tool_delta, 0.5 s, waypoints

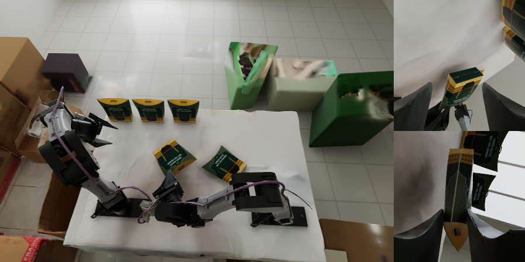R -113 873 314, -49 30 82, -21 -95 22, 29. L -361 828 476, 45 82 34, 38 -52 76, 63. Camera 959, -1 86 51, 100 1 0

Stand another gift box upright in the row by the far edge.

R332559520499442546495 L359527616489497540501
